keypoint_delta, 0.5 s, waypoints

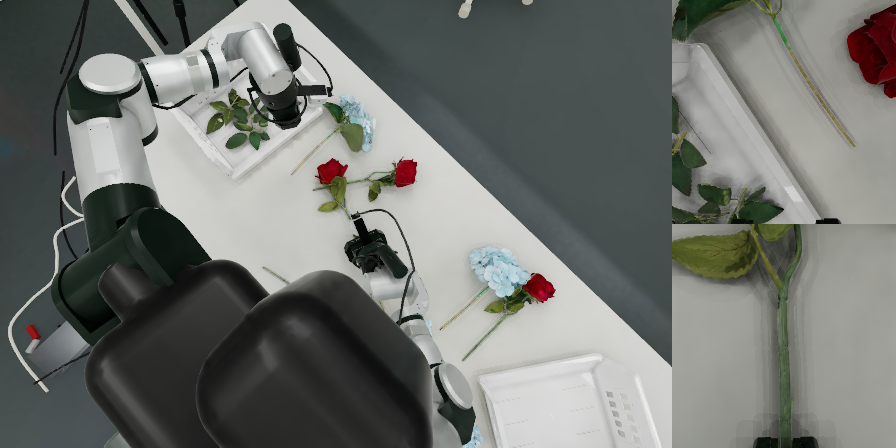R 67 1040 155, -26 78 57, 91 -1 42, 4. L -117 859 436, 10 99 2, 18 0 -98, 24. Camera 1056, 0 98 18, 100 0 0

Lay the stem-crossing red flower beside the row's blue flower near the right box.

R502481494505500502497500498 L500500500499500504501500496
